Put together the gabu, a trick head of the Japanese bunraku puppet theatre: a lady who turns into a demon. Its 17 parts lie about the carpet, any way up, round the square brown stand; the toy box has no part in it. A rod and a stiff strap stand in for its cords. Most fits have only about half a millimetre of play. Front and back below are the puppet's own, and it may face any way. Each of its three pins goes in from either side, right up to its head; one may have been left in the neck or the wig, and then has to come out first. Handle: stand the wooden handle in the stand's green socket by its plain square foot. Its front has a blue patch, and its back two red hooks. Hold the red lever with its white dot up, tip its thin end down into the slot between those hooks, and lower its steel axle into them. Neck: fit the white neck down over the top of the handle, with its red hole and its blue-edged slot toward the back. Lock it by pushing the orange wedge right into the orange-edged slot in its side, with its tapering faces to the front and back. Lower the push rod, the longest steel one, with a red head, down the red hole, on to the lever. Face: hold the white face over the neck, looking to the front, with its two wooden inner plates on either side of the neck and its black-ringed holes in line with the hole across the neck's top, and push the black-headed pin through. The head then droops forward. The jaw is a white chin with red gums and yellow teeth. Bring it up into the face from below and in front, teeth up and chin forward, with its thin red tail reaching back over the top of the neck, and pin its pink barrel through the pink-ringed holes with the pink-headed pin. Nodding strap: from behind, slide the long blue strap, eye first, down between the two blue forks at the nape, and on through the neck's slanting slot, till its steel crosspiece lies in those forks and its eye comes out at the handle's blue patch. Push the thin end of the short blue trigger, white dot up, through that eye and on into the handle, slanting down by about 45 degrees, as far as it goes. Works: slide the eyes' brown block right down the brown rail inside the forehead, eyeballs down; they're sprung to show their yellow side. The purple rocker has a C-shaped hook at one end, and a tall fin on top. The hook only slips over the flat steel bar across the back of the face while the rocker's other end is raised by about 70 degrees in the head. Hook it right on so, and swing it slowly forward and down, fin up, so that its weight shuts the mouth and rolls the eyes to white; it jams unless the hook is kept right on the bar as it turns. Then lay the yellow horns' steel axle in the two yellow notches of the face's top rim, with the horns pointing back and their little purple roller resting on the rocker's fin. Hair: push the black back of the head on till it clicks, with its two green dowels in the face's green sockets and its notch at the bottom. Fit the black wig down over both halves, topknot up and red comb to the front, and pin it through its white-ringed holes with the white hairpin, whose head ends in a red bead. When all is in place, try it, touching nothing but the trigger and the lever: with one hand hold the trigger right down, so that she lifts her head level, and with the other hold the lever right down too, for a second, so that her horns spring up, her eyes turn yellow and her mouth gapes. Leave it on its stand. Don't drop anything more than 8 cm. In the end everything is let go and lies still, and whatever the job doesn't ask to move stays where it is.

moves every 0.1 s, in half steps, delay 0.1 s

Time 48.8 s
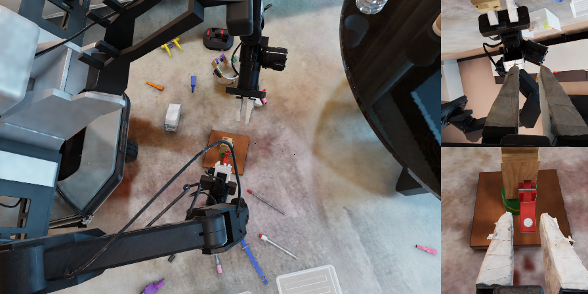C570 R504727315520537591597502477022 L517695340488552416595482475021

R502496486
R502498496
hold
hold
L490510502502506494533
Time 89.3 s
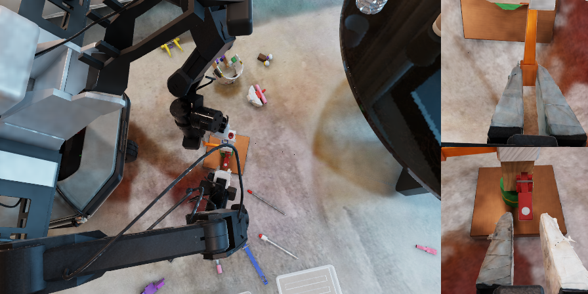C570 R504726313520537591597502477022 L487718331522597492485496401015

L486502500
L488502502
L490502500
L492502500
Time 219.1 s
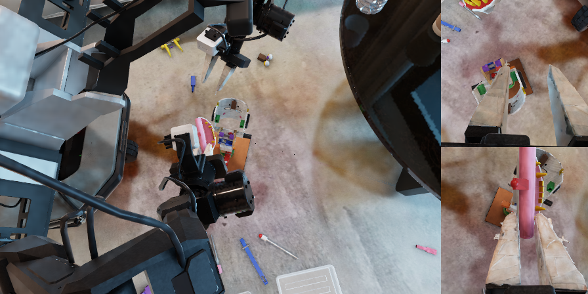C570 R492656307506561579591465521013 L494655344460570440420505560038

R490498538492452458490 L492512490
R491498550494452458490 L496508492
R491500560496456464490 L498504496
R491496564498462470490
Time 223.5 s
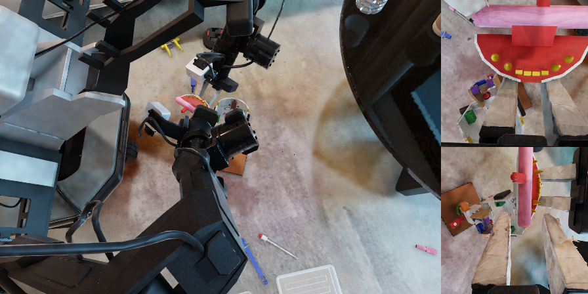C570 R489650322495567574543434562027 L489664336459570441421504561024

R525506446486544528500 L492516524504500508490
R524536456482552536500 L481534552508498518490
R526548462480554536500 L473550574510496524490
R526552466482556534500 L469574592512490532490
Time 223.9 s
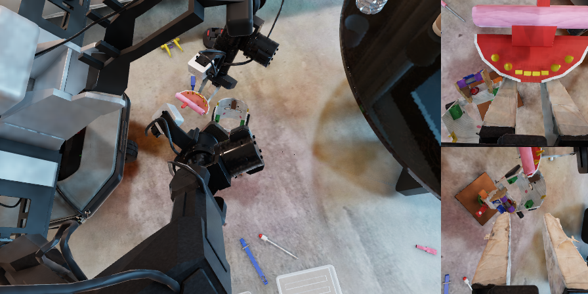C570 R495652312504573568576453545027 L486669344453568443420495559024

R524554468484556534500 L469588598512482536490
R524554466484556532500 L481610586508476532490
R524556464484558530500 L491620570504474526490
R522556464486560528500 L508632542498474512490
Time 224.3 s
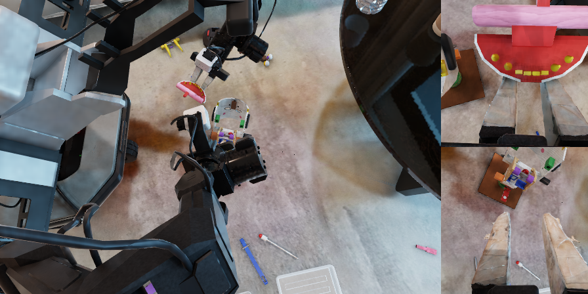C570 R501662307513581557597478510027 L482689360448559438415475547024

R520556462488560528500 L524636522492476502490
R518556460488560528500 L538630496486478494490
R518558458488562526500 L546628479484480488490
R518558456490562524500 L562606459474480484490
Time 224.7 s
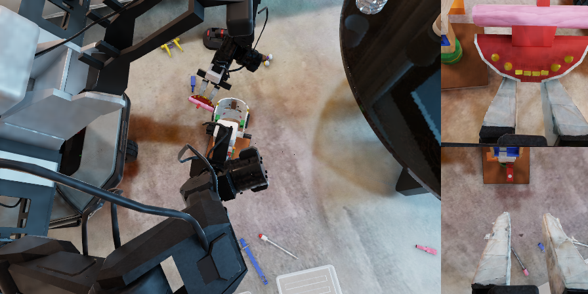C570 R505672300519587545594498466027 L489714359461553425408482535024

R515558454490562522500 L575588443468480482490
R513558452490564520500 L583542451468482484490
R513556452490564520500 L586498463468484486490
R509558448490564518500 L564474471478490494490
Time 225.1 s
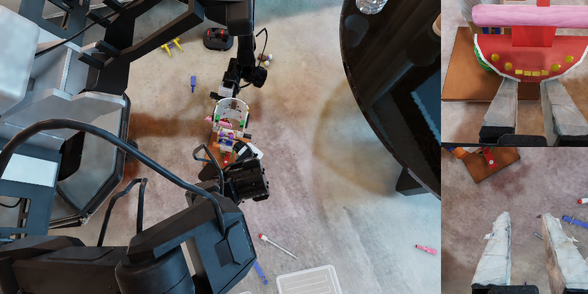C570 R508683291522593531567509427027 L504723349476536410403497525024

R509558448492566516500 L538470474486496498490
R507556446492566514500 L514478478490498500490
R505558444492566514500 L502486476492500500490
R503556442492566510500 L498492484
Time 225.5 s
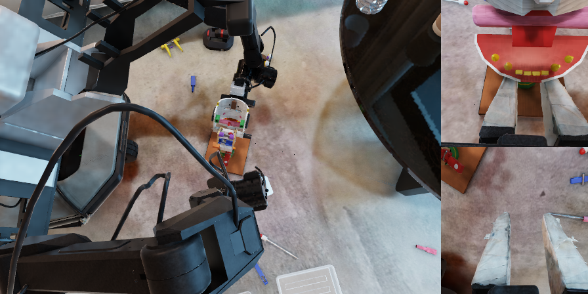C570 R509693281522596516523511403027 L510719346479530407403501522024

R503556440490566508500 L498494488496500502490
R497556438492566508500 L498496494
R495556436492566506500 L498498496
R493556432490568504500
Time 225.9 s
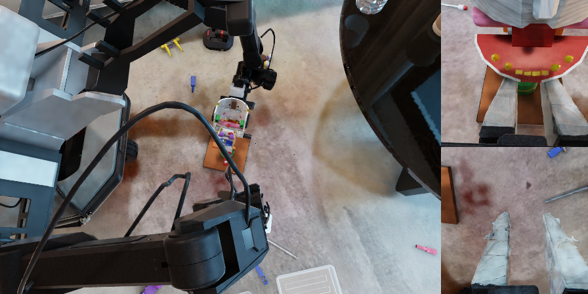C570 R509704270521598501474507404027 L509719345479529407403500522024

R489556432490568502500
R485556430490566500500
R481554428490566500500
R477556424488566498500
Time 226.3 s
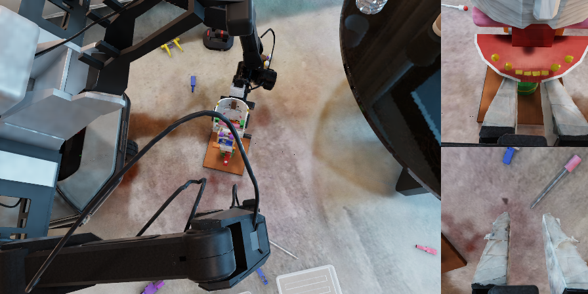C570 R506714257516598486430502428027 L509718344479529407403501522024

R475558424488566496500
R473560428488558496500
R475562430490550496500
R489560452494528498500
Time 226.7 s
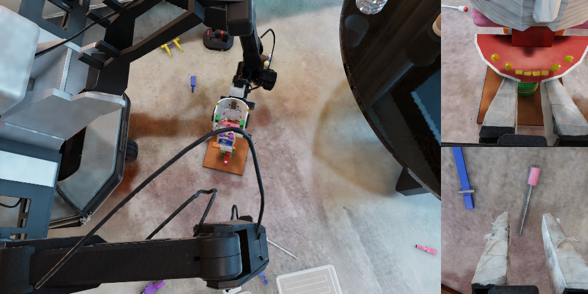C570 R501726244511596474407501464027 L509718344479529407403501522024

R498556470498508500500
R504540486
R504526488
R504516490
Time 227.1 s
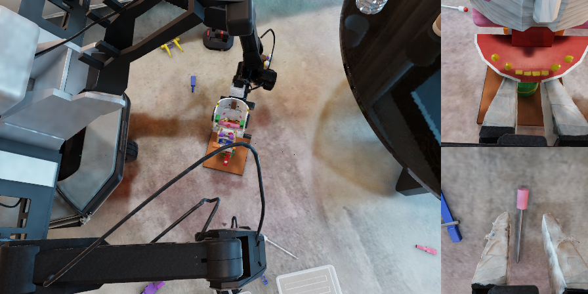C570 R501734241509596472405500468027 L509718344479529407403501522024

R502510492
R500506494
R502504496
R504502496
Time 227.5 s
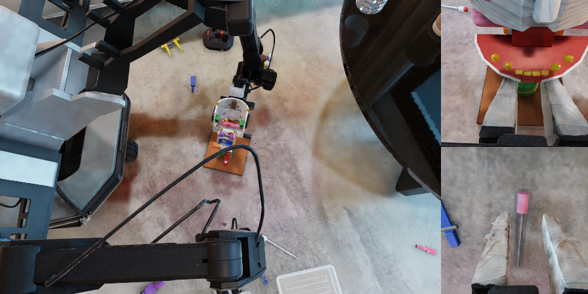C570 R501735240510596472405500468027 L509718344479529407403501522024

R502502494
R500502496
R500500496
hold
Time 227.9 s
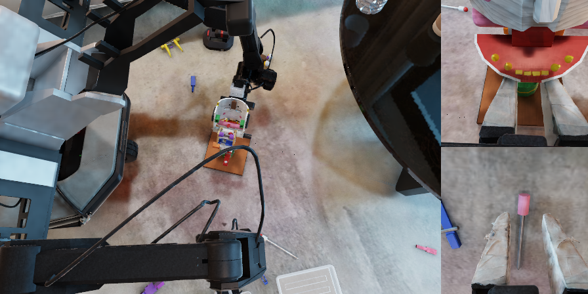C570 R501735240510596472405500468027 L509718344479529407403501522024

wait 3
R502514496498500500500
R502526494496500500500
R498540492
R496544490
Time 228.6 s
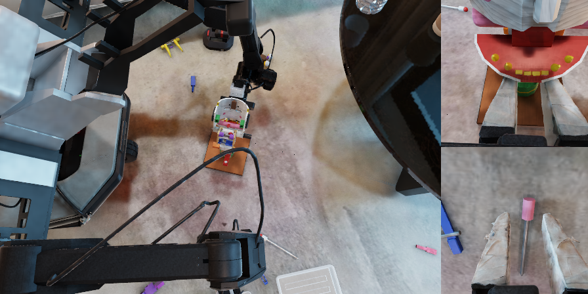C570 R502739239511595472405501468027 L509718344479529407403501522024

R498534488
R498524490
R498514496
R498508498
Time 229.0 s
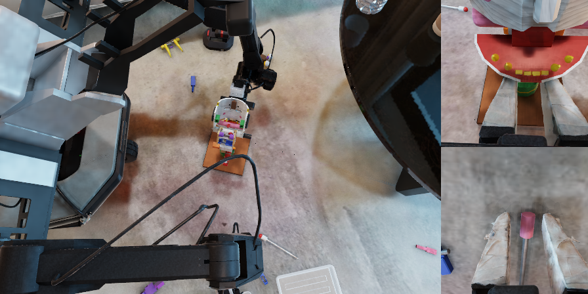C570 R503744237511595471405501468027 L509718344479529407403501522024

R496504500500500502474
R498502500500500502474
R498502500500500500488
R498502500500500500489
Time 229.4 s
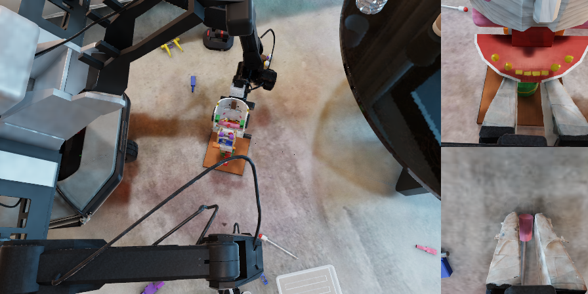C570 R502745237510595471405500468012 L509718344479529407403501522024

R496502500500500502489
R496502500500500500489
hold
hold
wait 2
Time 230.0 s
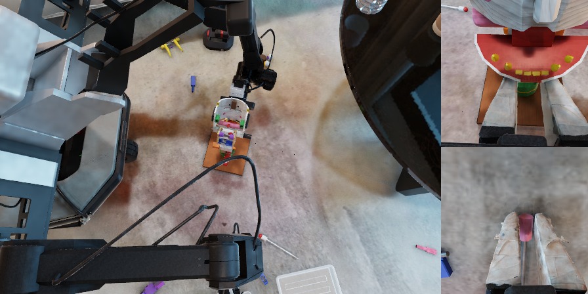C570 R502745237510595471405500468012 L509718344479529407403501522024

R498484500
R500466498
R526456528508490496490
R561452555518482490490
R591462589526474482490
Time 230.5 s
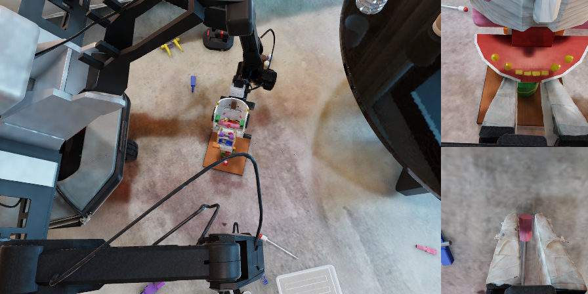C570 R505740241513596476407503463012 L509718344479529407403501522024

R605472609530470478490
R611472617530472474490
R609468617528472474490
R603462617528472476490
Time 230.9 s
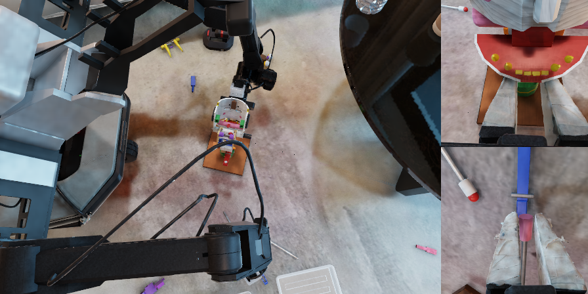C570 R524736262529596500419525447012 L509718344479529407403501522024

R601456619528472476490
R593446619528474474490
R589438621528474474490
R577430621528472474490
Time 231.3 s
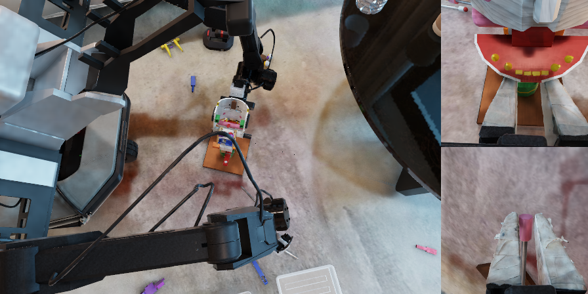C570 R541727285542587525437548439012 L509718344479529407403501522024

R575424619528472472490
R563416619528470472490
R555410621530470472490
R535410614528468474490
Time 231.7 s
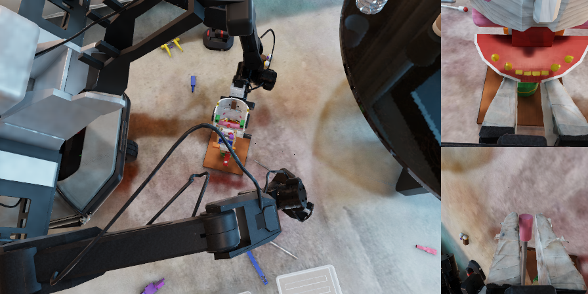C570 R553713308549571550461570439012 L509718344479529407403501522024

R521414606528468476490
R503432582522472482490
R493446562518478484490
R486468540512484490490
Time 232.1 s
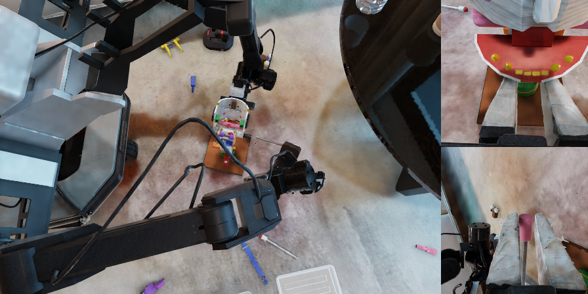C570 R554700324546555570484582446012 L509718344479529407403501522024

R488480526506490494490
R490488516504494498490
R490490512504496500490
R494490508
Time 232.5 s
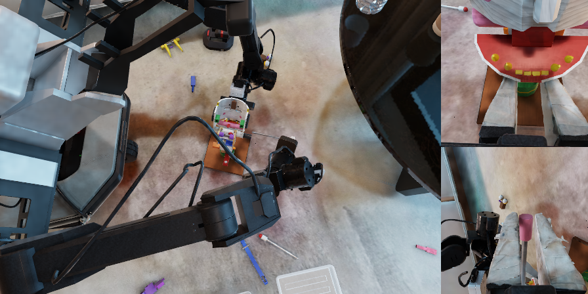C570 R552699327544552574489584447012 L509718344479529407403501522024

R498490506
R502488506
R502488506
R502488506
R502488506
R500492506
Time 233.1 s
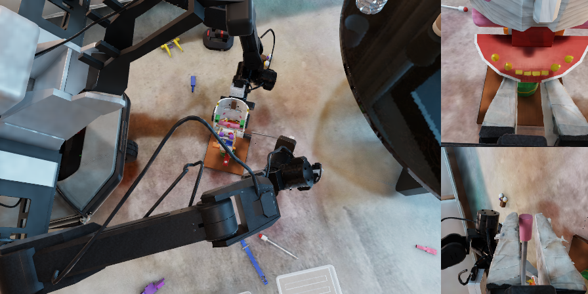C570 R552699327543552574489584447012 L509718344479529407403501522024

R500496504
hold
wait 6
L500498496496500500490
L498496492492500500490
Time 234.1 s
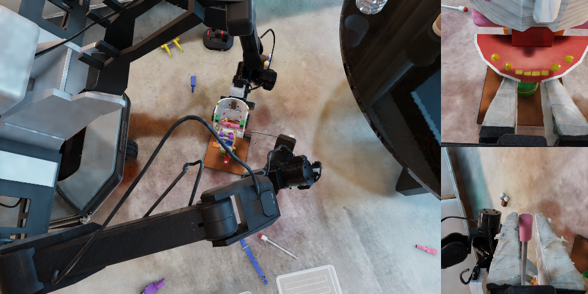C570 R552698328543551574489585448012 L510718344479528406402501522024

L496496490492500502490
L494496488494500502490
L498496490
L498496492496500500490
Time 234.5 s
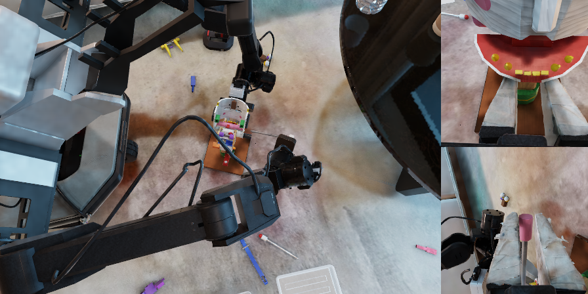C570 R552698328543551574489585448012 L509717342479524405402500522024

L498498496
hold
hold
hold
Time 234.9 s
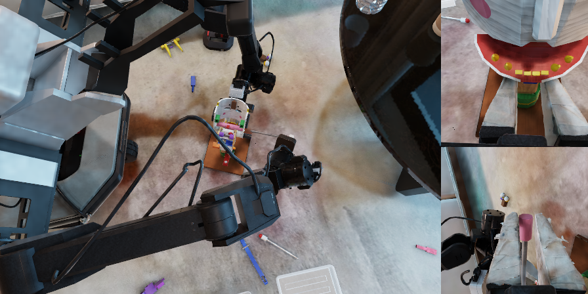C570 R552698328543551574489585448012 L509717342479522405402501522024

L500498498
L500496496498500500490
L498494496
L498494496498500502490
L498494496
L500494496
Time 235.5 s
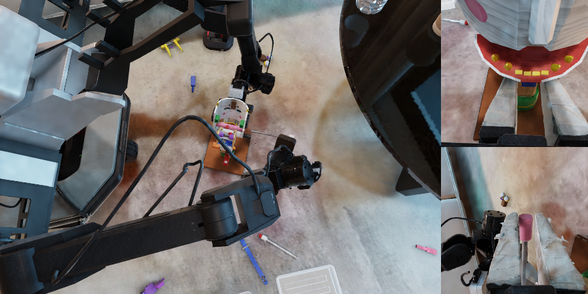C570 R552698328543551574489585448012 L508716341479521405402500522024

L500492498502502500490
L502490500
L502490500504500498490
L502488500
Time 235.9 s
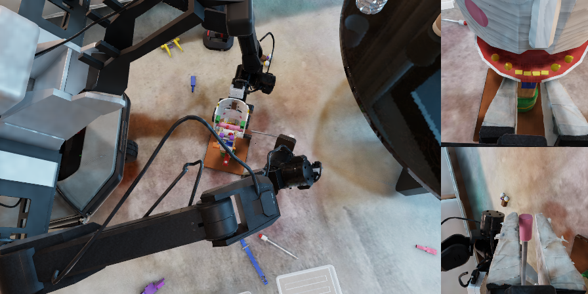C570 R552698328543551574489585448012 L508715341478523405403501522024

L500490498
L500494498
hold
hold
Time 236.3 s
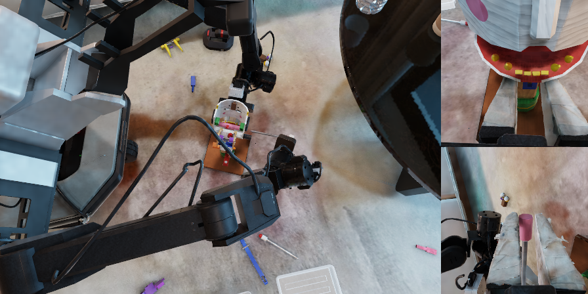C570 R552698328543551574489585448012 L508714341478523405403501522024

hold
L500502504506500500490
L502508508510500498490
L504506508512498498490
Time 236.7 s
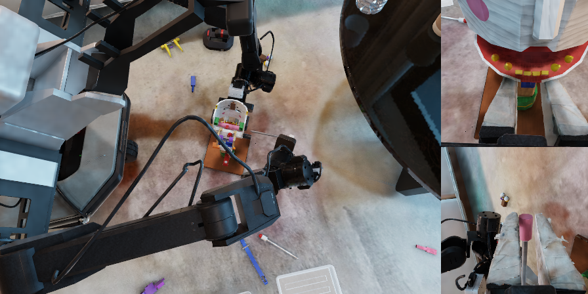C570 R552698328543551574489585448012 L508715341478525406403500523024

L502504510512498500490
L502502508506500498490
L502504506
L502506506
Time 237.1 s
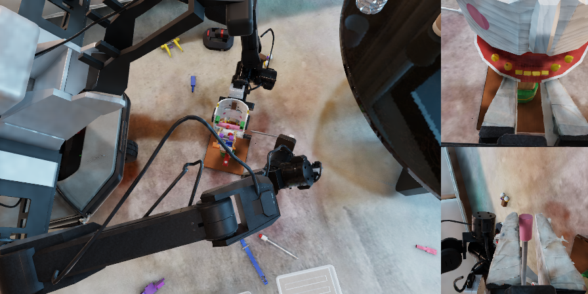C570 R552698328543551574489585448012 L509715342479531407402500522024

L502504506
L502504504
L502504504504500500490
L500504504
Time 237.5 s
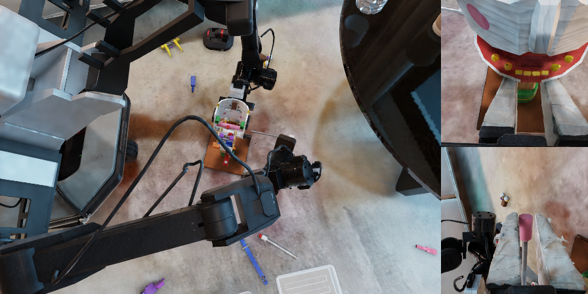C570 R552698328543551574489585448012 L509715342479531407402499522024

L500502504
L500502504
L500502502
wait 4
L500502498494500500490
L500504496490502500490
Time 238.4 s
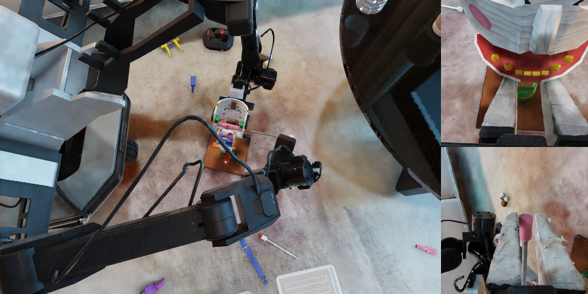C570 R552698328543551574489585448012 L509715342479531407402499522024

L500504496490502500490
L498506496490500500490
L500504496494500500490
hold
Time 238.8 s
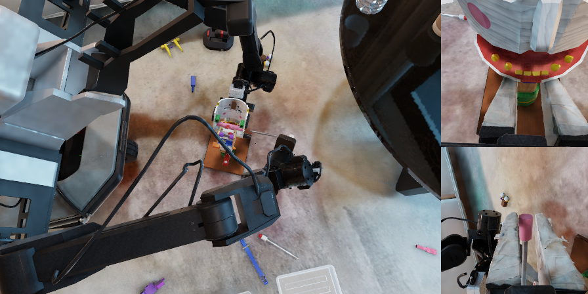C570 R552698328543551574489585448013 L509716342478525406403501523024

hold
hold
L502498498498500500490
hold
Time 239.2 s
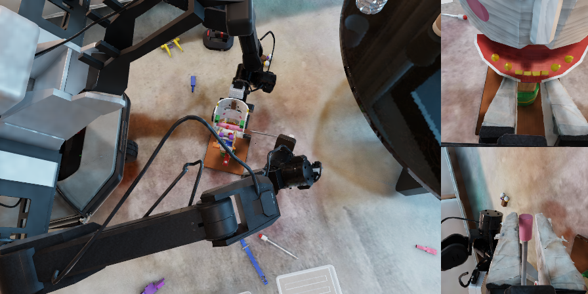C570 R552698328543551574489585448013 L509716342478525406403501523024

hold
hold
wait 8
L500502500498500500490
hold
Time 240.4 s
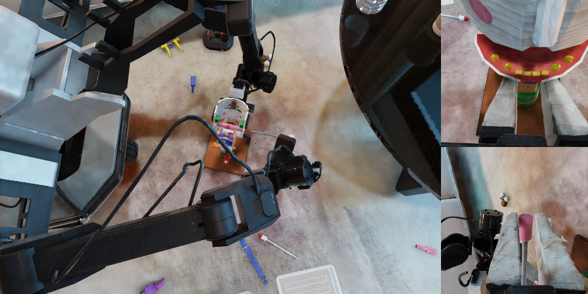C570 R552698328543551574489585448013 L509716341478524405403501523024

hold
hold
hold
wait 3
L500500500498500500490
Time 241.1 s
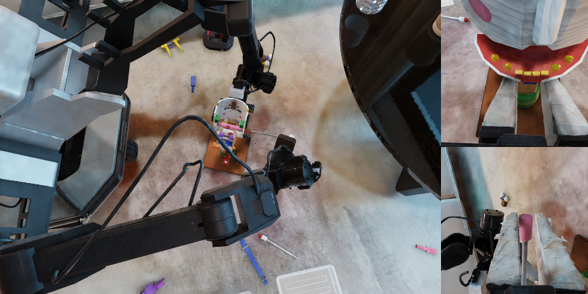C570 R552698328543551574489585448013 L509716341478524405403501523024

hold
hold
hold
hold
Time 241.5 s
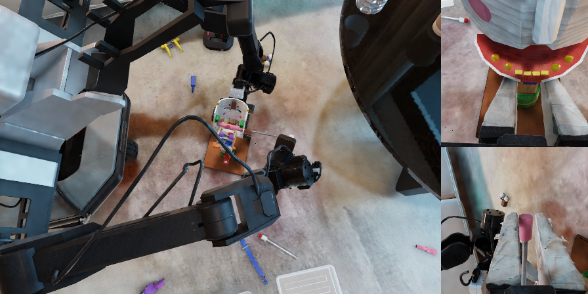C570 R552698328543551574489585448013 L509717341478523405403501523024

hold
L498496498498500502490
L498494494496500502490
L498494494
L500492494
L500492494
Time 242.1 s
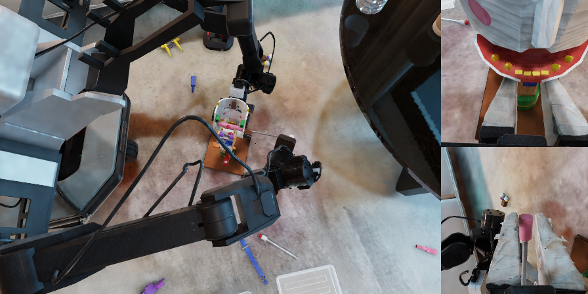C570 R552698328543551574489585448013 L508716341478522405403500523024

L500490494502500500490
L500488496504500498490
L500484496504502498490
L500488496
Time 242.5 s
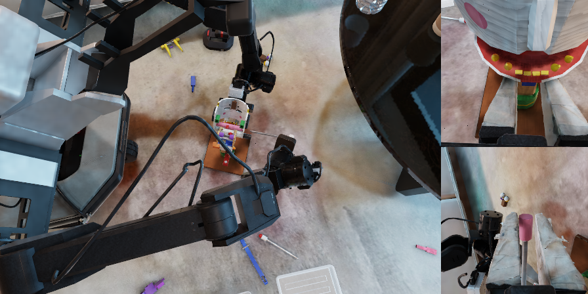C570 R552698328543551574489585448013 L508715342478525406403501523024

L500492494
L498494494
L496496494
L498496494
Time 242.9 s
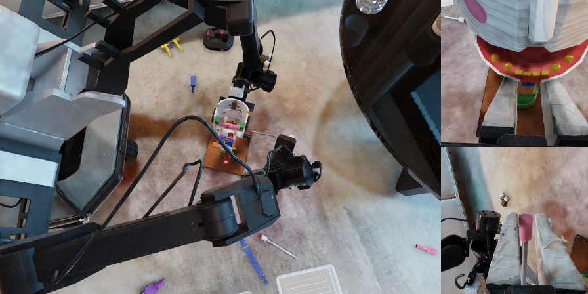C570 R552698328543551574489585448013 L508715342478525406403501523024

L500494494
L498496494
L498498496
hold
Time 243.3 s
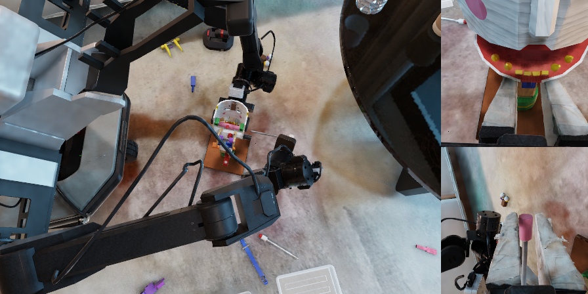C570 R552698328543551574489585448013 L508714341477524406403501523024

hold
hold
L502504504504498500490
L502508508510498500490
L502508508512498498490
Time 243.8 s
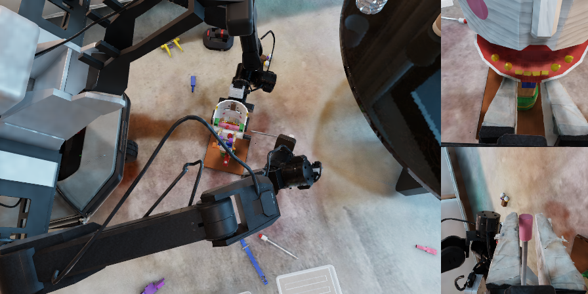C570 R552698328543551574489585448013 L508715341478527406403500523024

L502506508510498498490
L500504508506500500490
L500506506
L498506506
